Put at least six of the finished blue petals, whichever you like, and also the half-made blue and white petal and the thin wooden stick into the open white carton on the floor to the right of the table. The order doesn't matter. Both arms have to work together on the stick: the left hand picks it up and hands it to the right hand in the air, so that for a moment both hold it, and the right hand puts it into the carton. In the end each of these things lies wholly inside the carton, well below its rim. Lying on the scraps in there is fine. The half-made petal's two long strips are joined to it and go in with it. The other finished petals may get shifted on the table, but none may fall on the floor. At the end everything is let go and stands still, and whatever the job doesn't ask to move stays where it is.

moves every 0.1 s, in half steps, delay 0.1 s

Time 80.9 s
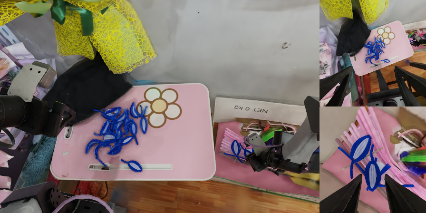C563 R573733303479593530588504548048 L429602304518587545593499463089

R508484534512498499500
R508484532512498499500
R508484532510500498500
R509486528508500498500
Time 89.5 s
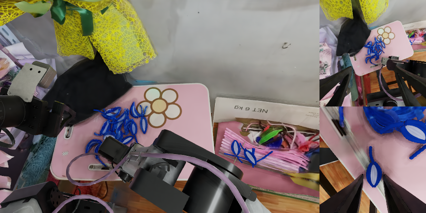C563 R459685285480597511551501586041 L429602304518587545593499463089

R504508498498500498495
R508514496498500498495
R510516494498500496494
R514520493498500496494
R514520493498500496494
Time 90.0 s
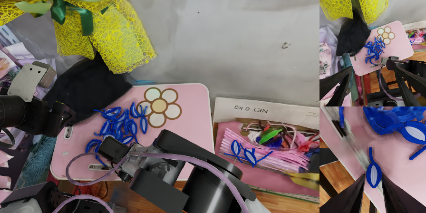C563 R459685285480597511551501586033 L429602304518587545593499463089

R516520493498500496494
R516520493498500496494
R516520491498500496494
R516520491498500496494
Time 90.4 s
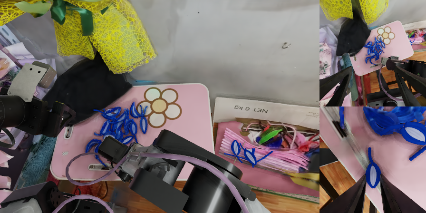C563 R458685285480597511551501586028 L429602304518587545593499463089

R516520491496500496495
R516520491498500496507
R516520491
R510492496500500498500
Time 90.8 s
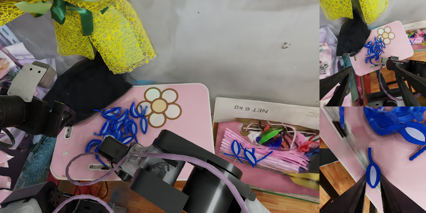C563 R458685285480597511551501586028 L429602304518587545593499463089

R504462500502502502500
R546438504
R588414508
R619410522504502504500
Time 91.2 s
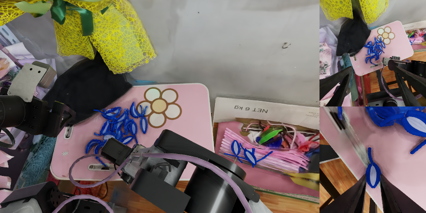C563 R468684281485599508552500586028 L429602304518587545593499463089

R618410548509504514500
R617428558513508521500
R620448550515510521500
R618458546517512523500
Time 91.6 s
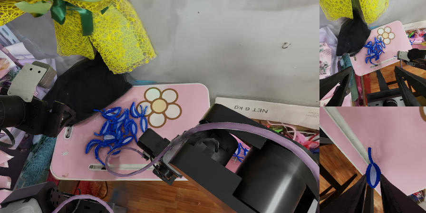C563 R496677284488599509559500581028 L429602304518587545593499463089

R616460548519512525500
R614458555521514525500
R613458563525514525500
R615460564527516523500
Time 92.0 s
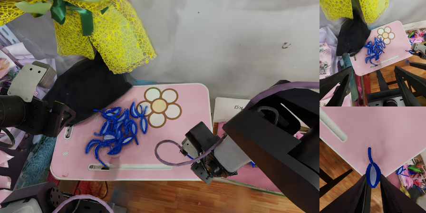C563 R519677285486598511569501573028 L429602304518587545593499463089

R621462560527514521500
R625464560527514519500
R629466560527512517500
R631478560529508513500
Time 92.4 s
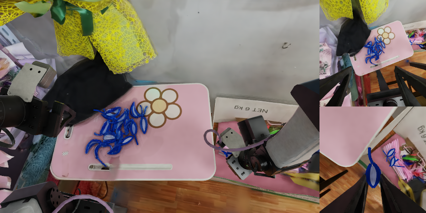C563 R547676289483597519582503557028 L429602304518587545593499463089

R636490554527506511500
R632516548526502509500
R628544538520500507500
R612572537518496507500
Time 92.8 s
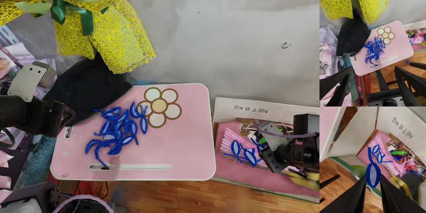C563 R569679293482594528588503547028 L429602304518587545593499463089

R600588537518494505500
R578610536518490503500
R563622531516488501500
R541632526516486501500
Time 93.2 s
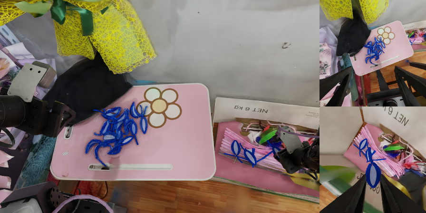C563 R586698295482593530590504543028 L429602304518587545593499463089

R529636525514488501500
R515626525514490501500
R509616522512492501500
R507578522512494501500
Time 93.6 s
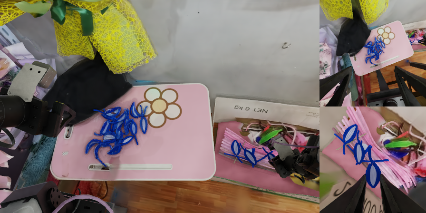C563 R589724296481593531589503546028 L429602304518587545593499463089

R505548520510496502500
R507512524512496503514
R507494522510496502514
R503488516508496504509
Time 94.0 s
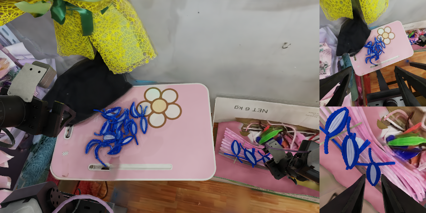C563 R590734296481593532588502547041 L429602304518587545593499463089

R503488516508498502500
R503488516508498504500
R503488514508498504500
R503488512506498502500
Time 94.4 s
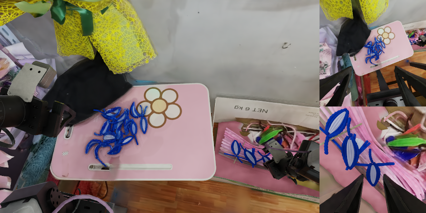C563 R590734297480592533588502548041 L429602304518587545593499463089

R503490512
R503492512
R505492512
R506492510
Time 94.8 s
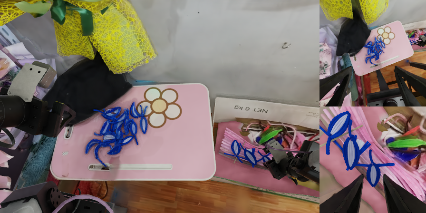C563 R589734297479592534588502548041 L429602304518587545593499463089

R506494510
R506494510
R508494510
R506494508
R506496506
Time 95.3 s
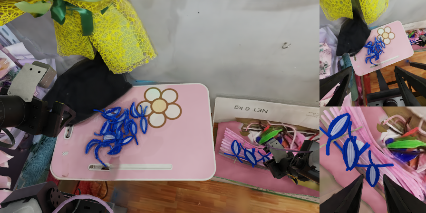C563 R590733298479591535588502548041 L429602304518587545593499463089

hold
hold
R498502496
R498502496
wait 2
R500484498
R500466498
R502418502500500500495
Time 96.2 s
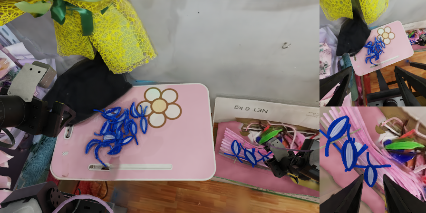C563 R590732298479591535588501548041 L429602304518587545593499463089

R504380506502500500495
R497352512502500498494
R491344514502500498494
R470350507500500500494
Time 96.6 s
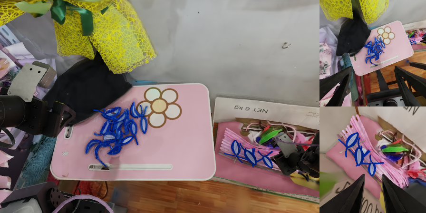C563 R591708300480591537587499549033 L429602304518587545593499463089

R448360498494502502494
R418376490490502502494
R402386489488506501494
R384408491486508501494
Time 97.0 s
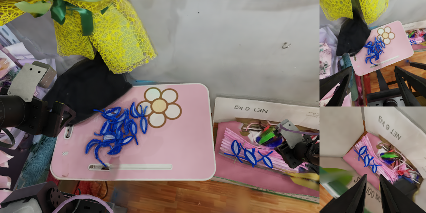C563 R582686301480590538586498551025 L429602304518587545593500463089

R374424494486512499500
R364452494484514499500
R360470489482518497500
R362490491482522497500
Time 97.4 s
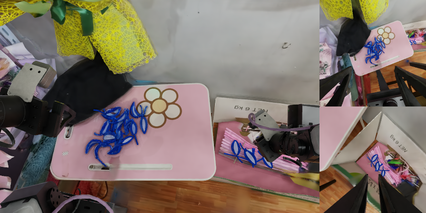C563 R558672302479591535583499555021 L429602304518587545593500463089

R364498494484524495500
R366502504486524493500
R363504512488524493500
R363508510488524491500
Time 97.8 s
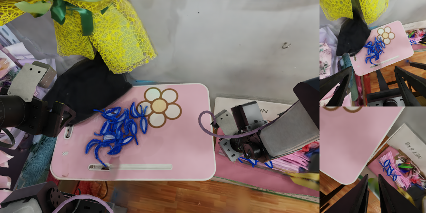C563 R532670302479593530583501555021 L429602304518587545593500463089

R370518500484524489500
R376528488481522487500
R379530486481522485500
R380530488483520483500
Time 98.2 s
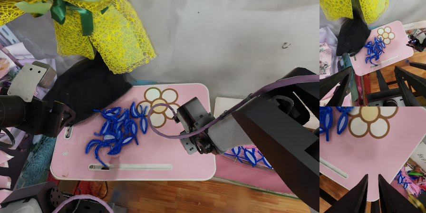C563 R500669306479594528585503552021 L429602304518587545593500463089

R378530488485518483500
R380534488485516483500
R384540489487516481500
R398546489487514481500
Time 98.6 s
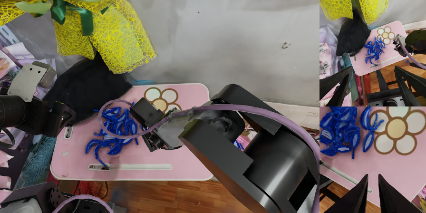C563 R476669308480595526586505550021 L429602304518587545593500463089

R413552486489512481500
R455556484491512482500
R487560485491510482500
R517552485493510482500
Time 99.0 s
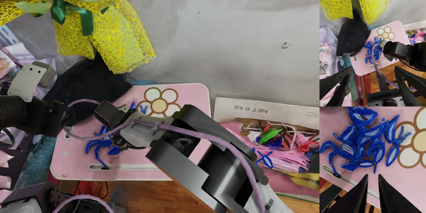C563 R456672307482596523587505548021 L429602304518587545593500463089

R522542491497508484500
R524532495499506486500
R520526501500506490500
R516526501500504490500
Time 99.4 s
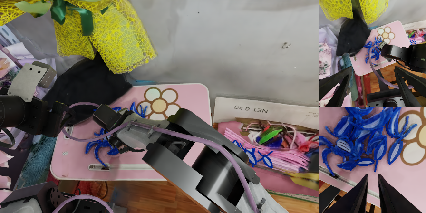C563 R458674306485597521588503547021 L429602304518587545593500463089

R514526503500504492500
R514524501500504492500
R512516499500502494500
R506506500
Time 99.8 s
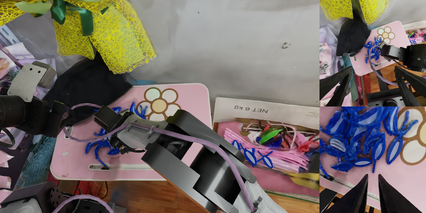C563 R459677306489597521589500545021 L429602304518587545593500463089

hold
hold
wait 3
R498512500500504500500
R498522500500508500500
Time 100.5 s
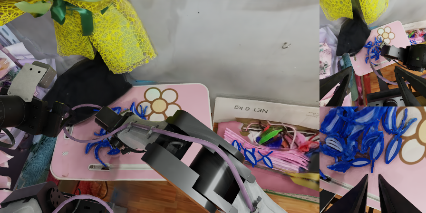C563 R460678307490597522589499545021 L429602304518587545593500463089

R498534498500512500500
R500538494500512500500
R498534496500510500500
R494528498502506502500
